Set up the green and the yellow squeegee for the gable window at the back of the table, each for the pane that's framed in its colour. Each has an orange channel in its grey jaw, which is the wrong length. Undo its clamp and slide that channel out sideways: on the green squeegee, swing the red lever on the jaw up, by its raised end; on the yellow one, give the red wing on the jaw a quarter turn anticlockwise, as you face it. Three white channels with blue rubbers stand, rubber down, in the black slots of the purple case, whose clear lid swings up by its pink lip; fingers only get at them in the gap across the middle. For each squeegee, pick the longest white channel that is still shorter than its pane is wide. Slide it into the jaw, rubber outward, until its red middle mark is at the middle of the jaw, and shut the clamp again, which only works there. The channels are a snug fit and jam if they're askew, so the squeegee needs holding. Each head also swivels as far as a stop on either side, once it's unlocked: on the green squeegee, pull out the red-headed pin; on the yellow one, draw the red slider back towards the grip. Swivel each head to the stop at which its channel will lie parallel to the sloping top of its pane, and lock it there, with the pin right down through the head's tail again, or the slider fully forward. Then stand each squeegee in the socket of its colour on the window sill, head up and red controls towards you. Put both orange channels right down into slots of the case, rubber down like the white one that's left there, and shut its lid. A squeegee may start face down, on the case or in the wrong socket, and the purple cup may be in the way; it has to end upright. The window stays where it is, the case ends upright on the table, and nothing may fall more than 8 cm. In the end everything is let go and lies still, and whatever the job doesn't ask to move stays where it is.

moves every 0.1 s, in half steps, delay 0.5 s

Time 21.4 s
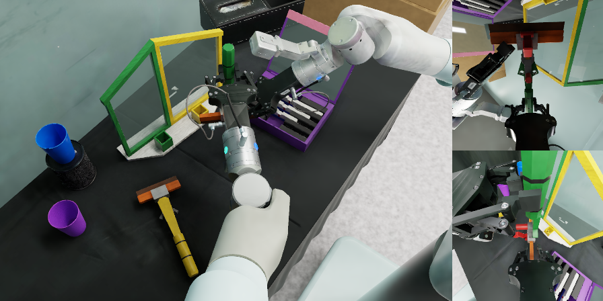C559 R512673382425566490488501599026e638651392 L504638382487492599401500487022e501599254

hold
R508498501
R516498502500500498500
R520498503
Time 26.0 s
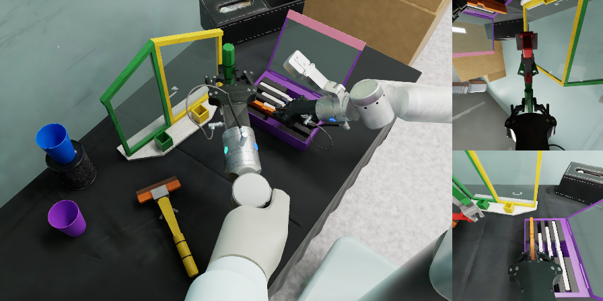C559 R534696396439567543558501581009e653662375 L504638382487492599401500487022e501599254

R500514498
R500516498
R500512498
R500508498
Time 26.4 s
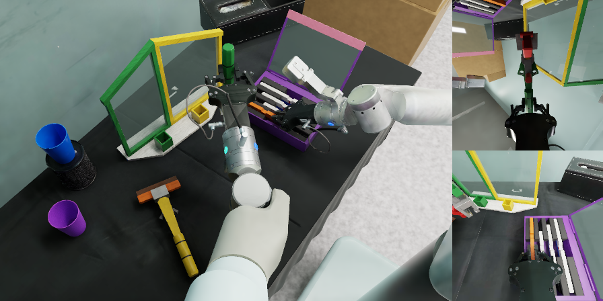C559 R534699396439567543558501581009e654662375 L504638382487492599401500487022e501599254

R503506496
R503506496
R503506496
R503506496
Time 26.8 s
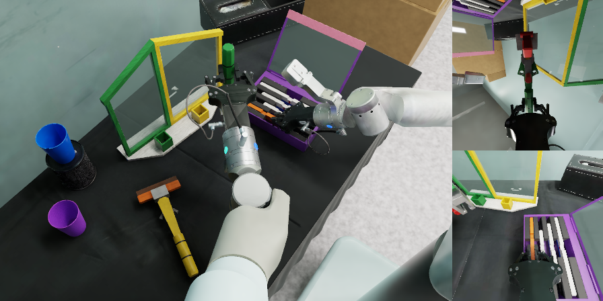C559 R534701396439567543558501581009e654662375 L504638382487492599401500487022e501599254

R503506496
R502504498
R500504498
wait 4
R500500500500500502514
R500500500500500502511
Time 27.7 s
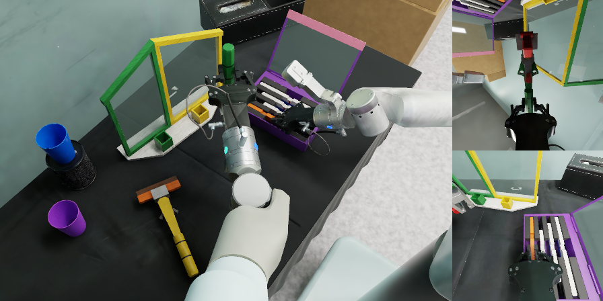C559 R534701396439567543558501581009e654662375 L504638382487492599401500487022e501599254

R500498500500500500508
R499494506
R497492506
R497494504
R498482502
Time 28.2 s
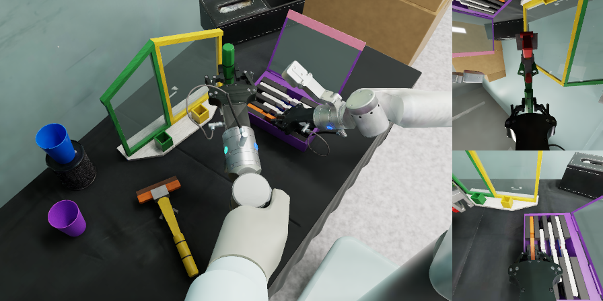C559 R534702395439567542558501582018e654662375 L504638382487492599401500487022e501599254

R498470502
R500468502
R502472502
R508484511
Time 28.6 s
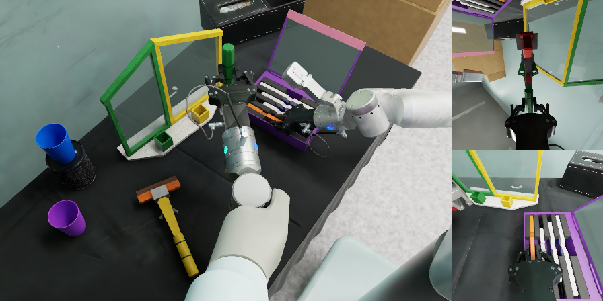C559 R534702396439567542558501581019e654662375 L504638382487492599401500487022e501599254

R515490522
R518500525
R519506523
R514506514
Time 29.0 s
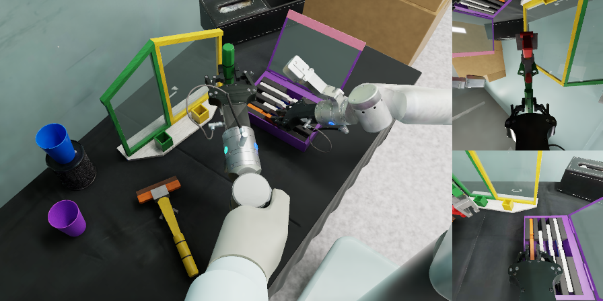C559 R534697396439567542558501581019e655662375 L504638382487492599401500487022e501599254

R507512507
R504516501
R506520501
R504520501
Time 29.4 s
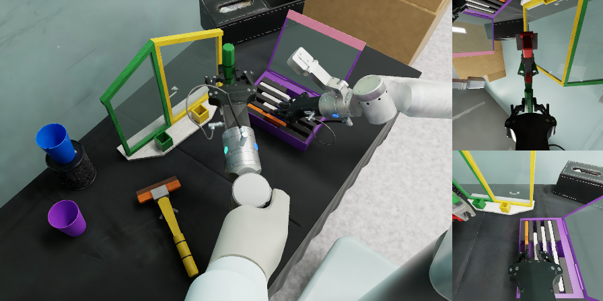C559 R537696401439567542558501582019e657661377 L504638382487492599401500487022e501599254

R502520500
R504520501
R504520499
R504514499500500500481
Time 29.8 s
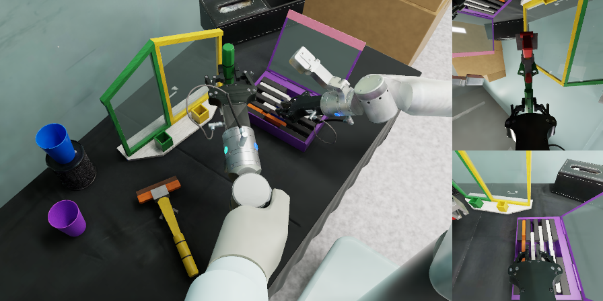C559 R538697402439567543558501581019e658660378 L504638382487492599401500487022e501599254

R502508498500500500481
R502506500500500500491
R502506498500500500493
R502506498498500498493
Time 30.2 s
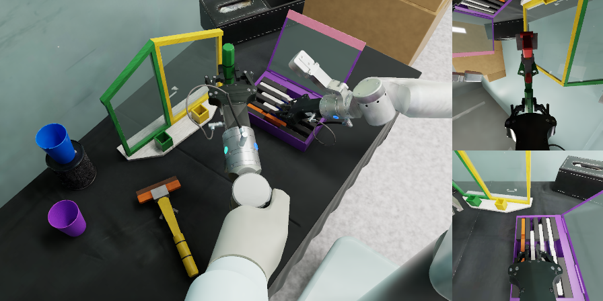C559 R538700402439567543558501581019e658660378 L504638382487492599401500487022e501599254

R502506498498500498493
R502504498
R502504498
R502504498
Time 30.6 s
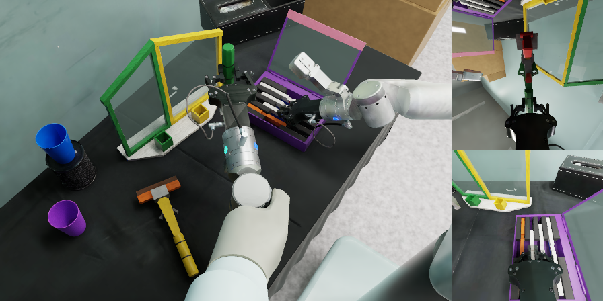C559 R538701402438566543558502581008e659660378 L504638382487492599401500487022e501599254

R502504498
R502504498
hold
hold
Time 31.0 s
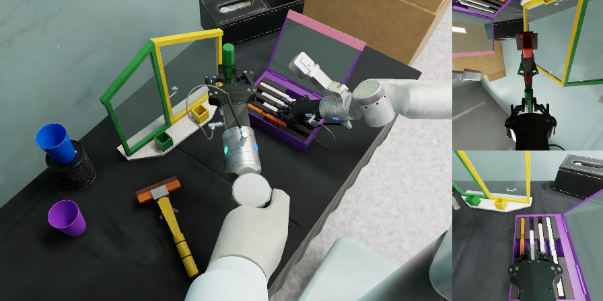C559 R538701402439566543558502581009e659660378 L504638382487492599401500487022e501599254

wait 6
R502480498
R502458498
R496434501
R491418505
R484422498503488507492
R477430489503478507492
R478446487503472505492
R475454480503468505492
R477462478504466503492
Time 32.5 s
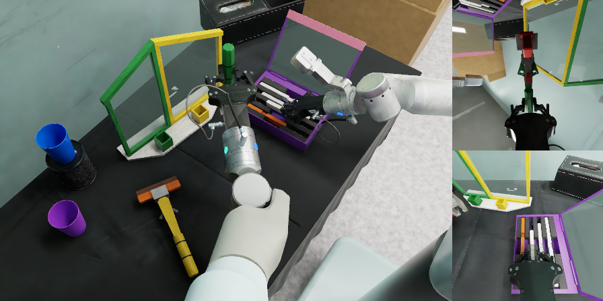C559 R539693401441569542558501581009e658660379 L504638382487492599401500487022e501599254

R477462478503464505492
R477460480503464505492e499448559
R478462483504464503492e495446558
R476462482504464503492
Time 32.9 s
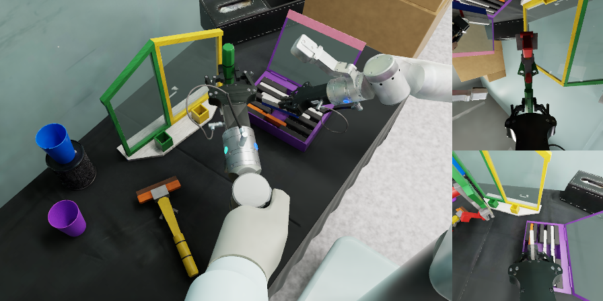C559 R536685396432568529541502591009e658656384 L504638382487492599401500487022e501599254

R476462482506466503493
R476466486505472505493
R479472493503480505493
R482478497504486503493
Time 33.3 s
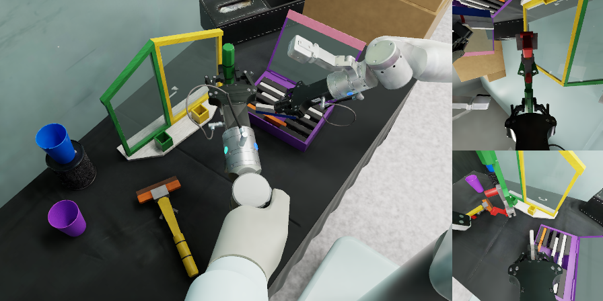C559 R532680388427568508514503599009e658648393 L504638382487492599401500487022e501599254

R482478497504488503493
R488482498501492504493e491478517
R486484500e492482513
R483488504
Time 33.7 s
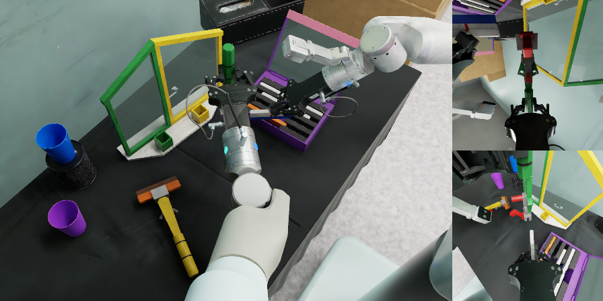C559 R528676384426567494494502600009e656641400 L504638382487492599401500487022e501599254

R480486501
R482486499
R488488500
R491488503
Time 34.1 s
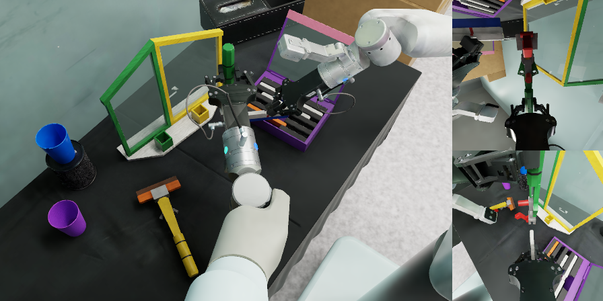C559 R527675383427567490488502599009e653639402 L504638382487492599401500487022e501599254

R494488501
R496488501
R496488501
R496488501
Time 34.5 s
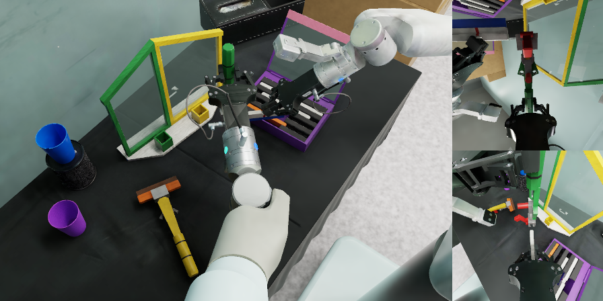C559 R524675383426567490488502599009e652638403 L504638382487492599401500487022e501599254

R496488501
R496492501
R498496502
hold
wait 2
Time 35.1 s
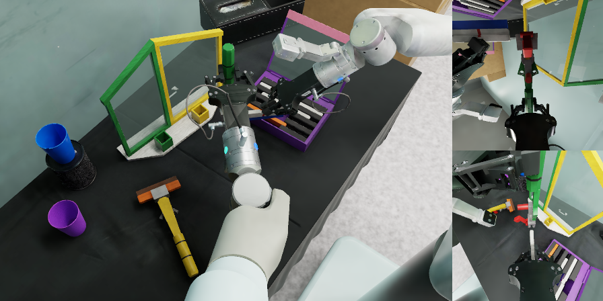C559 R524674383426567490488502599009e651638403 L504638382487492599401500487022e501599254

R494496499501500496493
R486492498501500494492
R486492496
R488496498
R490502499e487488508
R486502498e484486510
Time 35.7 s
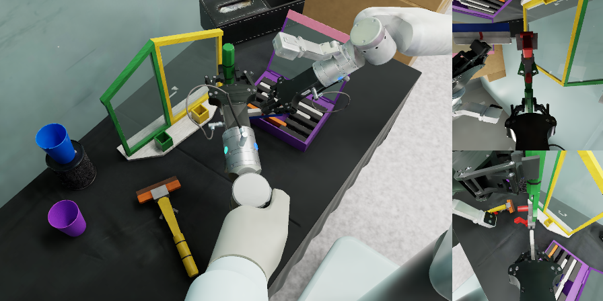C559 R524674383427567490488501599009e650638403 L504638382487492599401500487022e501599254

R486502502
R484500500
R490500497
R496500497
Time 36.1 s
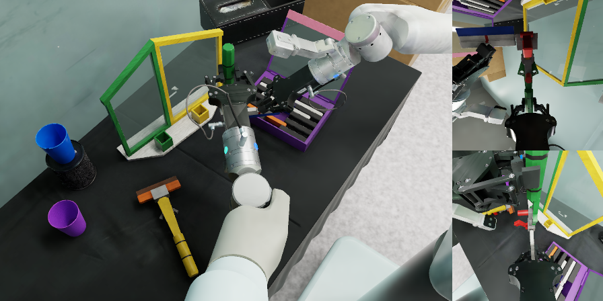C559 R521672382427568490488502599009e647638403 L504638382487492599401500487022e501599254

hold
hold
R484502498
R468502495500500502493
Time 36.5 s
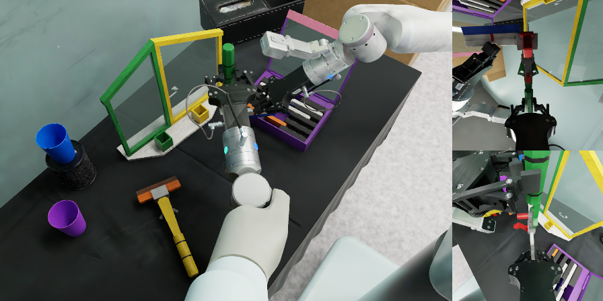C559 R519673382427568490488501599009e645637404 L504638382487491599401500487022e501599254

R462502494
R462502496499500504493
R476500498499500504514
R492500501500500500512
R500500502500500500508
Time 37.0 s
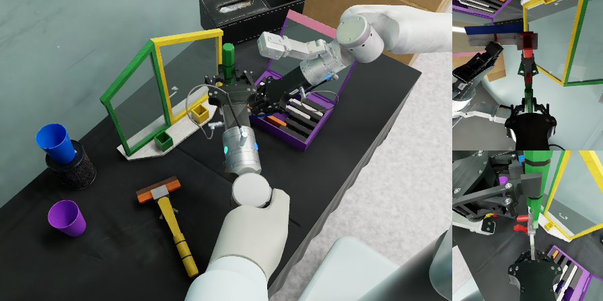C559 R516673382427568490488501599009e642637403 L504638382487491599401500487022e501599254

hold
hold
R502504498
R502504498
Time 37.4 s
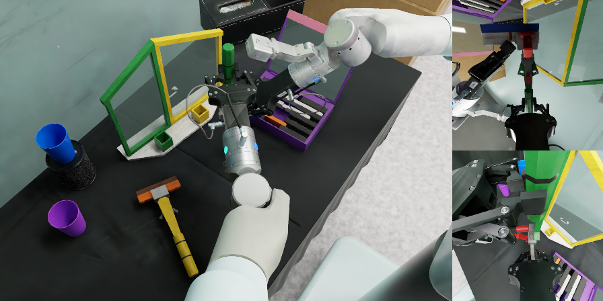C559 R511673382426566490488501599018e638638402 L504638382487492599401500487022e501599254

R518504501
R534502503
R542502506500502502500
R542502506e549484511
R526504504e529484510
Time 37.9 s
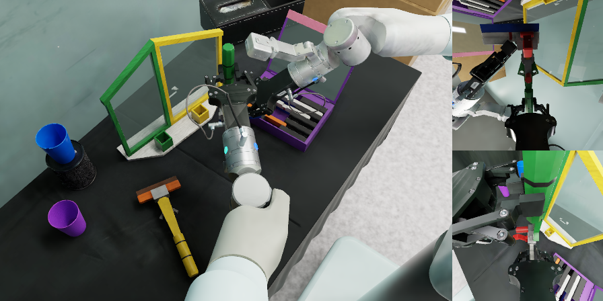C559 R511673382426566490488501599019e639638403 L504638382487492599401500487022e501599254

R510504503500500500481
R500498500500500502481
R500498500500500500491
R500498500500500500492
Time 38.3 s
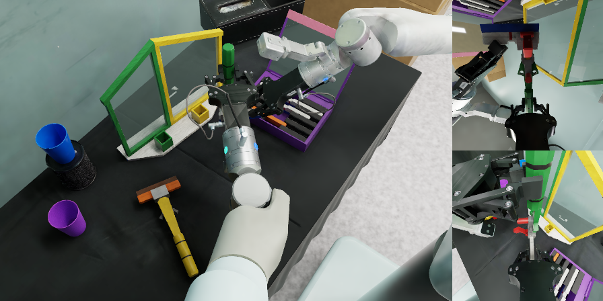C559 R518673382425565490488502599019e645637404 L504638382487492599401500487022e501599254

R500500500500500500492
R500500500500500500492
R490498499
R480496497500500498492
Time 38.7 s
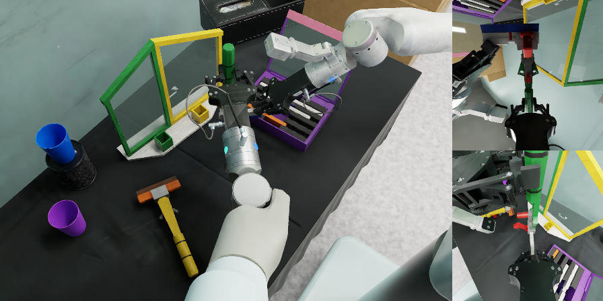C559 R519674383425565490488501599009e647636404 L504638382488492599401500488022e501599254

R474496496
R476496498
R480498499
R488498500
R490498500
R486498500
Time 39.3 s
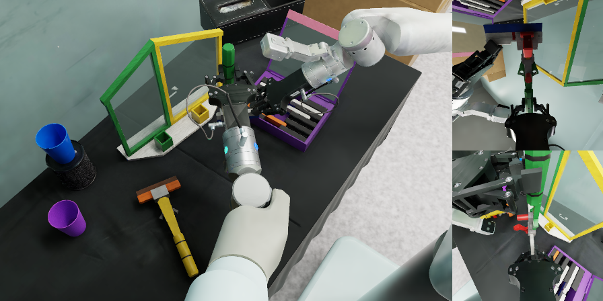C559 R517673382426566490488502599009e644636404 L504638382488492599401500488022e501599254

R482498499
R484498500e481490503
R490498500e489490504
R496498501
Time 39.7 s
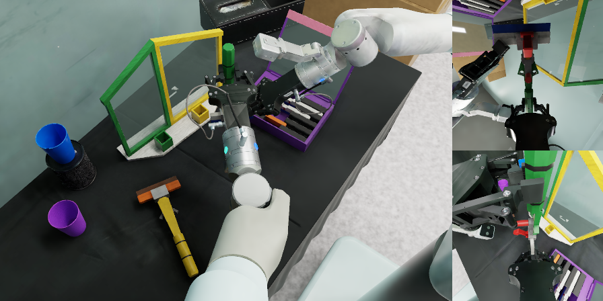C559 R514673382426566490488502599009e641636404 L504638382488492599401500487022e501599254

hold
hold
hold
hold
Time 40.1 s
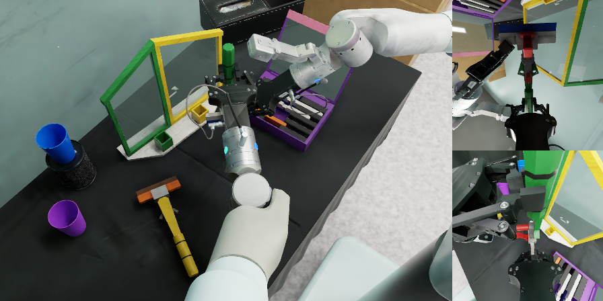C559 R512673381426566490488501599009e639636404 L504638382487492599401500487022e501599254

R502498502
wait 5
R502498500
hold
hold
hold
hold
R500500500500500498514
R500500500500500498512
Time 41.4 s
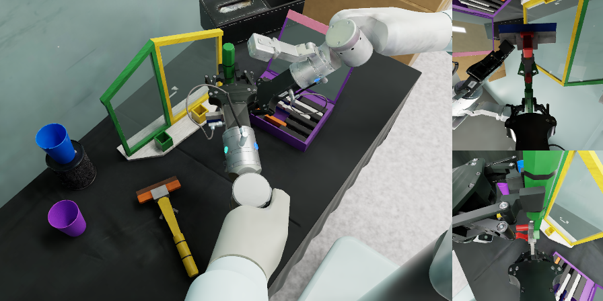C559 R512673382426566490488501599009e639635404 L504638382488491599401500488022e501599254

R500500500500500500510
R500504498 L500496502
R502504498 L500496502
R502504498 L500496502
hold
R506492499
